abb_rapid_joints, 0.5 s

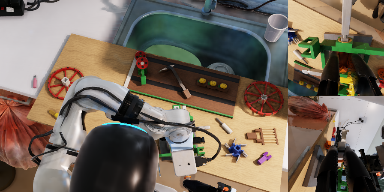R joints 40 -65 -9 -20 -82 -56 -54, 98 -127 89, 26 96 -14, -3 15 99, 9. L joints -111 15 -88 -11 -20 30 -62, 188 -103 93, 6 -18 -98, -26 95 -19, 15. Camera -90 -50 860, 47 8 -88, 16 -99 0
T_ROB_R: MoveAbsJ [40.4,-65.1,-8.7,-20.1,-82.4,-55.6,-53.7], vmax, fine, tool0;
T_ROB_R: g_MoveTo 8.9;
T_ROB_L: MoveAbsJ [-111.1,14.5,-87.9,-11.0,-20.4,30.3,-61.8], vmax, fine, tool0;
T_ROB_L: g_MoveTo 14.5;

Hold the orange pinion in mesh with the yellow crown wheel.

T_ROB_R: MoveAbsJ [39.1,-65.6,-7.7,-19.7,-81.9,-55.9,-53.3], vmax, fine, tool0;
T_ROB_R: g_MoveTo 0.0;
T_ROB_L: MoveAbsJ [-111.1,14.5,-87.9,-11.0,-20.4,30.4,-61.8], vmax, fine, tool0;
T_ROB_L: g_MoveTo 0.0;
